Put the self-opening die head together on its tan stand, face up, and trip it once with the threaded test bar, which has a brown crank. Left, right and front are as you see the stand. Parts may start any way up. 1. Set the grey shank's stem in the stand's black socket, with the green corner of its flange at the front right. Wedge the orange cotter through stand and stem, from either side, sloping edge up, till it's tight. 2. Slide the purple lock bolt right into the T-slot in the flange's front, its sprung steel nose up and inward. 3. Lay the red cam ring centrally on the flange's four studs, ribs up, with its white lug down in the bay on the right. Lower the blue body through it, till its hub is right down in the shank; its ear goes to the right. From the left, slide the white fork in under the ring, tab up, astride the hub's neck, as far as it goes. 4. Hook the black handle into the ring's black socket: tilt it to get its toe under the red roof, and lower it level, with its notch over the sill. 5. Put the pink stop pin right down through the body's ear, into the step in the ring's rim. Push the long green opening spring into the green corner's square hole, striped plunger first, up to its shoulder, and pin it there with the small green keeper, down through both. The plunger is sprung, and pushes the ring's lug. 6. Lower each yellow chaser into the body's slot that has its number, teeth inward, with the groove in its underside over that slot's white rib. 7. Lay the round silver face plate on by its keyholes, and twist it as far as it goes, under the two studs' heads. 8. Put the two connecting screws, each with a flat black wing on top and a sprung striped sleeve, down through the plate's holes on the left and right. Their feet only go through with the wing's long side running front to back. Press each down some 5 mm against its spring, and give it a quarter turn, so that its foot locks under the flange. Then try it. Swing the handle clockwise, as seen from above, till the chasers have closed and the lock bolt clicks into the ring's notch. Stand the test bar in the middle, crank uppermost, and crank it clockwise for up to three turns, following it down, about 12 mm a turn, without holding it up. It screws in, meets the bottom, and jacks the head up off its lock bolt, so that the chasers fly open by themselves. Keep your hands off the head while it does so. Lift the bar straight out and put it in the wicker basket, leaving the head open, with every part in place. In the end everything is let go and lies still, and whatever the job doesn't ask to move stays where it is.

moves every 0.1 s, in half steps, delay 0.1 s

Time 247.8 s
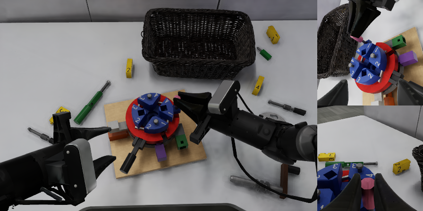C561 R510637332417517552553500585013 L480620300566552554512563424043

R503504503
R503502503
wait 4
R501510501
R500516500
R500516500
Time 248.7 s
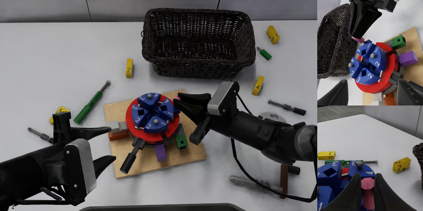C561 R510638332417517552553500585013 L480620300566552554512563424043

R500518500
R501524501
R501528501
R501532501496500496490
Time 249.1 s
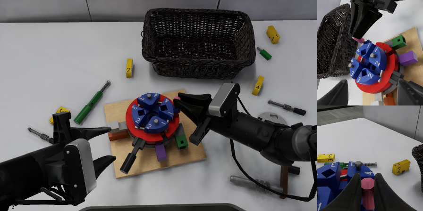C561 R510638333416514553553500585013 L480620300566552554512564424043

R501532499495500493490
R501530499494502492490
R501530499494502492490
R501530499494500492490
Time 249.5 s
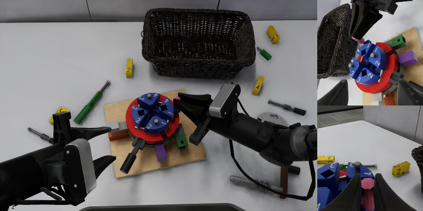C561 R510638333416512553554500584013 L480620300566552554512564424043

R501528499494500492490
R501528499492500490490
R501528499492500490490
R501530499492500490490
R501530499492500490490
R501528499492500490490
R501528499492500490490
R501528499492500490490
R501528499492500490490
R499528499494500492490
R496528499494500492490
R496524502495500493490
R496524504495500493490
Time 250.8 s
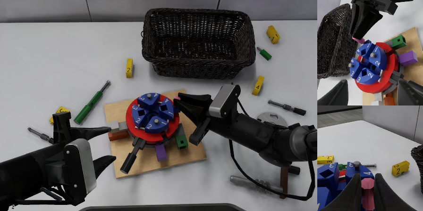C561 R510638333416512553554500584013 L480620300566552554512564424043

R499524504495500493490
R503524506494500495490
R506522503495500493490
R507512498
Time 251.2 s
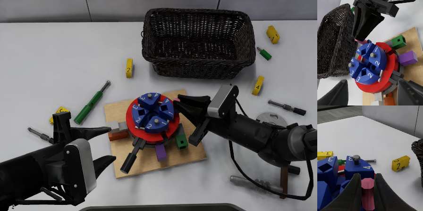C561 R510641333417515553554501584013 L480620300566552554512564424043

R505510494
R504510490
R502510489
R498512487
R495512493
R493512496
R497512497
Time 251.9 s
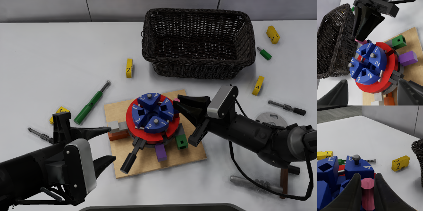C561 R510641333417516554554500584013 L480620300566552554512564424043

R501506501
R501506499
R501506501
R500506500
R500506500
R499506499
R499506499
R499504499
R500506500
R500506500
R499506499
R499504499
R499504499
R500506500
R500506500497498497527 L491510519500492500500
R499506499497498497527 L484518539499482499500
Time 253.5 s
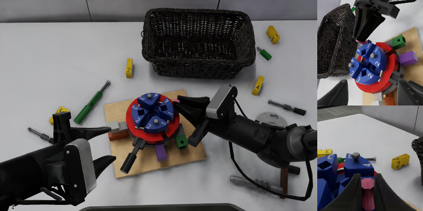C561 R510642333417517553554500584018 L480620300566552554512564424043

R508502494499498499521 L475532558496474499500
R515484492 L471542568493468496500
R518480489503500506500 L473544559493472499500
R523476483 L469548558493474496500
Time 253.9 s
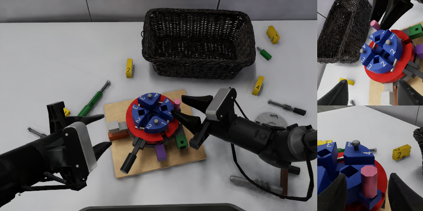C561 R513645331418522552554501584039 L475625311557552564527561426043

R527470479506500503500 L463552559491472495500
R527464479506500503500 L461554559490472493500
R515458481506502497500 L456558555487472491500
R503458484505504491500 L452560551487472488500
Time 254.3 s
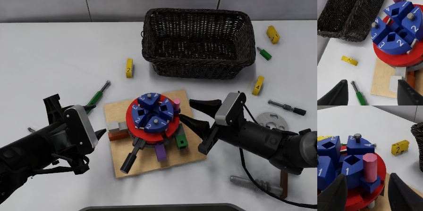C561 R516643329418523553554499584039 L470632319548555569540557428043

R497460489505504488500 L454558542487476488500
R492456488504506487500 L454562534484476485500
R491452489502508489500 L452566529484476482500
R493452493504508493500 L457558523485478484500
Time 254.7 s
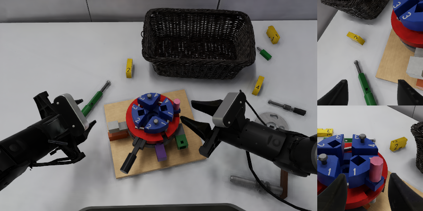C561 R516640326422532554555493583039 L461642326541557572554548431043

R494442492503510494500 L457560518483478480500
R494434489503512494500 L453564514480476477500
R494440492501510499500 L465552506482482481500
R498438485500512500500 L467552497482482478500
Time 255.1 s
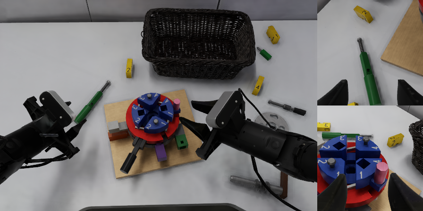C561 R516635323428539557558489581039 L453651330537559572568536436043

R500434476499514501500 L464556495480480474500
R505426464496514502500 L460560491477476469500
R509424457492514503500 L465556488477476469500
R514430451490514505500 L477544484480482471500
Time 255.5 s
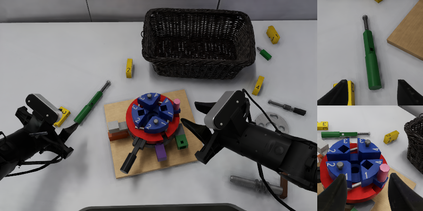C561 R517628318434545561563489577039 L447659330537562570580518442043

R516438452489512506500 L482536484485486475500
R512448463492508509500 L489526485489490482500
R510454468493506510500 L494520486491492486500
R506458473495504509500 L496516486492494488500
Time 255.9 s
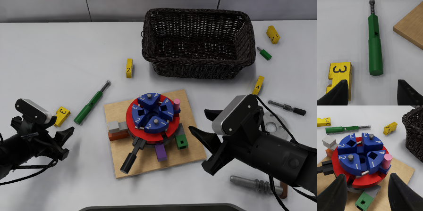C561 R520624311438550561567493574039 L445662329538562569585506448043

R506460476496502510500 L498516487492496490500
R503460481498502511500 L498514487494496492500
R499464486501502511500 L499512489495498493500
R498464487502500510500 L501510490496498496500
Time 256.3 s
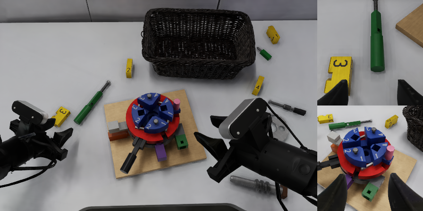C561 R522622307440553560569497572039 L444663328538562569587502450043

R499464486502500510500 L502508489
R502462486502500510500 L502508489
R502462486502500510500 L502508489
R498464490502500510500 L502508489
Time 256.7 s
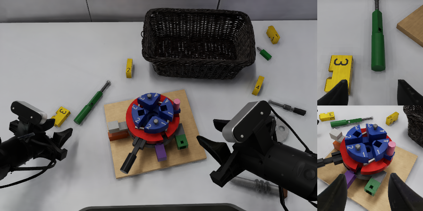C561 R523621305440554559570498572039 L444664328538562569587501451043

R494468495505498510500 L502508489
R493468499505498510500 L504508490
R493468499505500510500 L504508490
R493468499506500511500 L502508489
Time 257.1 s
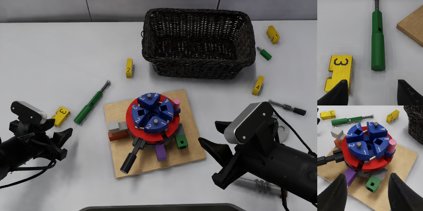C561 R523621304440555559569498572039 L444664328538562569587501451043

R494470500506500511500 L501508490
R494470500506498511500 L501508490
R494470500505498510500 L504508490
R493470499506498511500 L504508490
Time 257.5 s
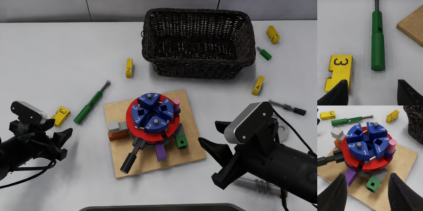C561 R523621304440555559569499572039 L444664328538562569587501451043

R494470500506498511500 L504508490
R493468502506498511500 L501508490
R493470502506498511500 L501508490
R493468502506500511500 L502506491
